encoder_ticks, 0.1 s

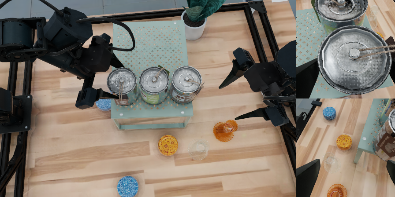R joints 25 58 59 -47 7 8, -97 -186 249, -17 68 -71, 97 25 0, 80. L joints 5 74 64 -34 15 14, -8 85 229, -19 -69 -70, -96 26 1, 79. Camera -263 24 775, 35 -2 -94, -10 -99 -2
2336,2708,2723,1517,2125,2142,80,2109,2890,2774,1657,2221,2209,79

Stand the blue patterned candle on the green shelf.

2396,2844,2727,1652,2148,2174,80,2121,2866,2802,1601,2232,2221,80
